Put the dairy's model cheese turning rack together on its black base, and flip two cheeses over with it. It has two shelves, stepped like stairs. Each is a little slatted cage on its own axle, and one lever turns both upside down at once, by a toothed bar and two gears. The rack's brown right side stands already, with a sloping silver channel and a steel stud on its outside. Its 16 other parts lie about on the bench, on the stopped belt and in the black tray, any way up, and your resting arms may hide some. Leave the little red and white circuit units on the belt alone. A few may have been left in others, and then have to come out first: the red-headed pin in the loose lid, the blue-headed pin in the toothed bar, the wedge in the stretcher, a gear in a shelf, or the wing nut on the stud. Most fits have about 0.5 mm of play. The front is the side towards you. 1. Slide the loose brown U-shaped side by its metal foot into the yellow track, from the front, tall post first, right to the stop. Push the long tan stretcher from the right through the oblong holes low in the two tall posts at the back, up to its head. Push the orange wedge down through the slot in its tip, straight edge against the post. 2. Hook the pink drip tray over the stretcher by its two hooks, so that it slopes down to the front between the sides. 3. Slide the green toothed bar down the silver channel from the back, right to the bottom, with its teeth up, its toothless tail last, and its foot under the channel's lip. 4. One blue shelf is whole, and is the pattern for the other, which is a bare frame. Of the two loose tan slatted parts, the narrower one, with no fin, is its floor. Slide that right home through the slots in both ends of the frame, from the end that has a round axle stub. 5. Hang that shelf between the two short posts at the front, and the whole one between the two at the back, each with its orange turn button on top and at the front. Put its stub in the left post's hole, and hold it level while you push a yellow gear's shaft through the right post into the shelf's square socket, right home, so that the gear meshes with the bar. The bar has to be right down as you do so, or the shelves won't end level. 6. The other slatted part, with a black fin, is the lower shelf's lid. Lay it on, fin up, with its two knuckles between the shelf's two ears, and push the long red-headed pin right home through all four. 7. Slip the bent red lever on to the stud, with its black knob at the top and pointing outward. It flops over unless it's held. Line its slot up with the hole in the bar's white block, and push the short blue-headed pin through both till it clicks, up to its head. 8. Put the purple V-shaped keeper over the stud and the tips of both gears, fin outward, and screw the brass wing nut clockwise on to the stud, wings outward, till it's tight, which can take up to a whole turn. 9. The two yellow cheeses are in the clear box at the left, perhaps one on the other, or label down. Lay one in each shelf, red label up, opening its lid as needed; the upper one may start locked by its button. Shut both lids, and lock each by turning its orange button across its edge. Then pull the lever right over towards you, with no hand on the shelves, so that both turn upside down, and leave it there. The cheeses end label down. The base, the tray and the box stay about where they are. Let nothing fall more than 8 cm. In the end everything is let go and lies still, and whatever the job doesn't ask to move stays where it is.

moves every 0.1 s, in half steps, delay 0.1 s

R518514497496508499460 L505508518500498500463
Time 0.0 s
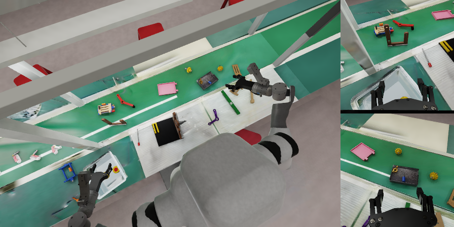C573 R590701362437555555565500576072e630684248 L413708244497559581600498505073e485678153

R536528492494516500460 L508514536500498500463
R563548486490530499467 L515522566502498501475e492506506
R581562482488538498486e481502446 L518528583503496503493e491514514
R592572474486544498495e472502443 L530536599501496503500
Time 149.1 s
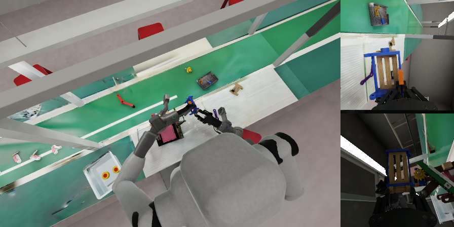C573 R540708313412488546473593474044e627675220 L538703324578537551528407526004e449689221

R500500500500500500508
hold
hold
hold
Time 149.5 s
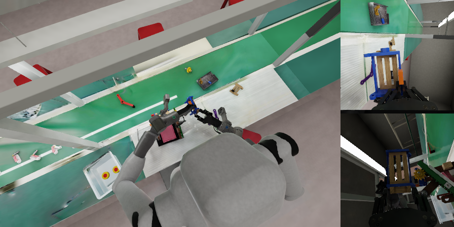C573 R540708313412488546473593474052e628675220 L538703323578537551528407526004e449689221

hold
R518504491
R535506482
R546512475
R546510475
R526508483
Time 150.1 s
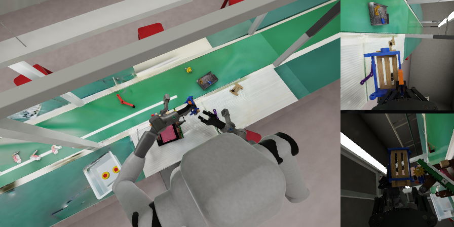C573 R547708310412487547473593474052e630672219 L538703323578537551528407526004e449689221

R509506492
R501502496
R501502496
R501502496
hold
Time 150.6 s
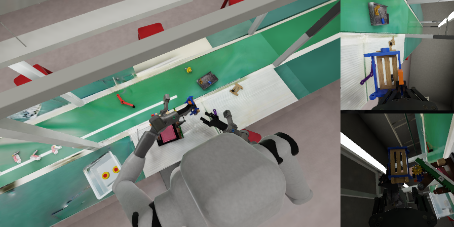C573 R549709309412488547473593474052e631670218 L538703323578537551528407526004e449689221

hold
hold
hold
R506508514507500492479
R509514530514498483479
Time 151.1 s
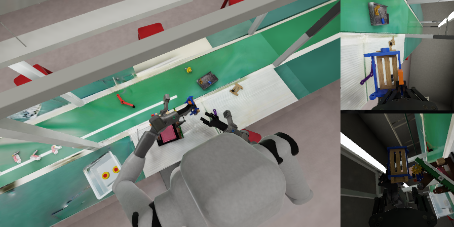C573 R549710309412489546475593474048e631671219 L538703323578537551528407526004e449689221

R509520557525498474487
R505526571531498468500
R502526587535498461500
R497528596538496458500
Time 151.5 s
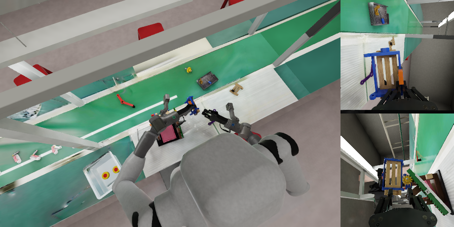C573 R550715319410500543495599490032e633674226 L538703323578537551528407526004e449689221

R493524603541494456500
R491524602541494456500
R489522601541492456500
R488524599541492456500
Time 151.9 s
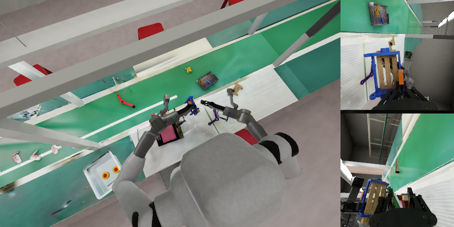C573 R550723338410518541528594519032e634680241 L538703323578537551528407526004e449689221

R487522601541490456500
R488522599538490458500
R487518601538490458500e484510585
R486518598537490455500e480506584
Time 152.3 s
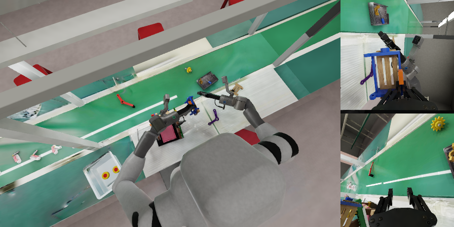C573 R548730357416536541554571546032e634682259 L538703323578537551528407526004e449689221

R485516600539488456500
R485516600538486458500
R488516599537486457500
R486514598537486455500
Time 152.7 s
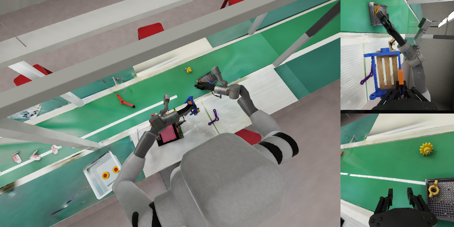C573 R547736376427551546566535566032e629682276 L538703323578537551528407526004e449689221

R485510596537484457500
R483508593534484458500
R485506581528486463500
R482502570525486468500
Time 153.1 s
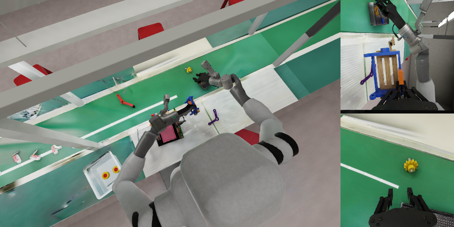C573 R545741394441562552563496577032e622679291 L538703323578537551528407526004e449689221

R486498552519490479500
R486494538512492487500
R492496518507496492500
R491494508e491504501
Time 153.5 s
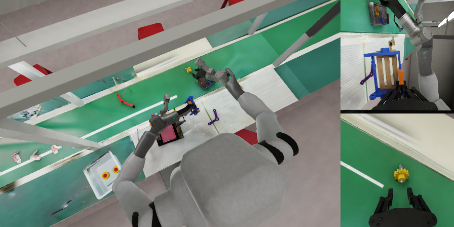C573 R544742403447565555556478580032e616677298 L538703323578537551528407526004e449689221

R495496503
R496498501
hold
hold
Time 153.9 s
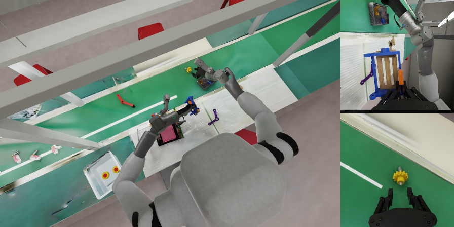C573 R543742404447564556555476580032e615677299 L538703323578537551528407526004e449689221

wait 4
R498498499504498493500
R498498499509498486500
R494496498515496478500
R497498497518494470500
R494500494520492464500
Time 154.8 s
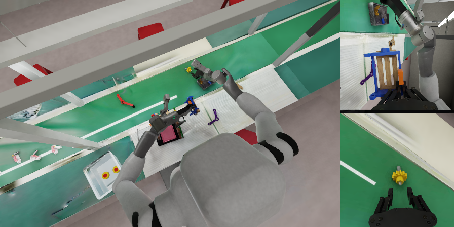C573 R543742404455566560550463579032e615677299 L538703323578537551528407526004e449689221

R491496495523492461500
R489494494519492466500
R489494494515494471500
R492494498513496479500
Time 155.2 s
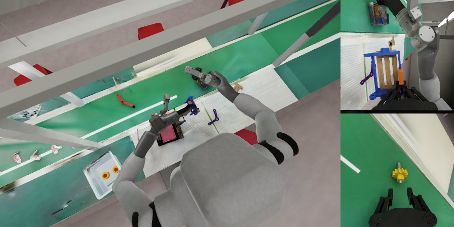C573 R543742403470568567533441574032e615677300 L538703323578537551528407526004e449689221

R489496496509494486500
R494498498504496493500
R496496501
R497496501
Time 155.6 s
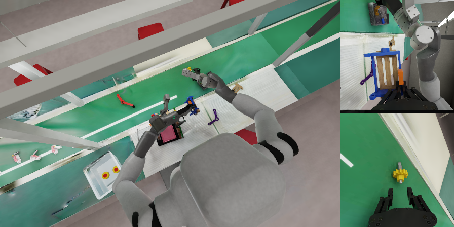C573 R542742402474567570526435572032e614676301 L538703323578537551528407526004e449689221

R497496501
hold
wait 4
R498506508
R495512515
